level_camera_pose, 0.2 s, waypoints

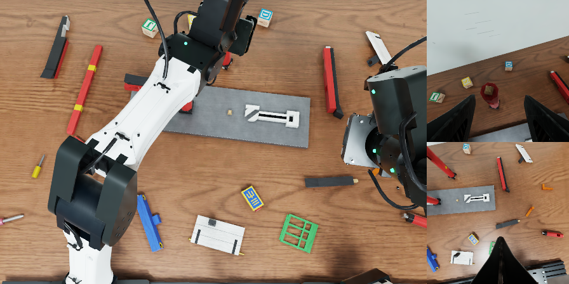R 237 555 214, 8 85 52, 99 0 -15, 0. L 47 662 496, 27 58 77, 94 2 -35, 61. Camera 885, 1 94 33, 100 -1 0
R559639303508585552599500485000 L512665374527558577594502465061

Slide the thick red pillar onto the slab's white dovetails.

R559639304507585552599500485000 L512674372499544590600504499061
